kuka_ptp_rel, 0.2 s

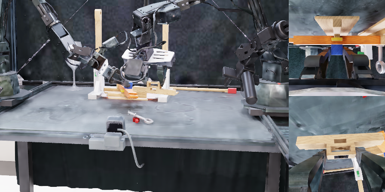R joints 31 26 -9 -20 94 -39, -138 -89 117, 47 -13 -87, 29 96 2, 41. L joints -8 10 47 -51 -33 31, 27 23 85, 30 -81 -51, 94 34 1, 24. Camera -1398 -212 321, 97 12 -19, 12 -99 1

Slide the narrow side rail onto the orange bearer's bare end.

R: PTP_REL {A1 -0.01, A2 -0.12, A3 2.70, A4 -2.81, A5 -5.30, A6 -5.69}
R: GRIP(0.0)
L: GRIP(0.0)
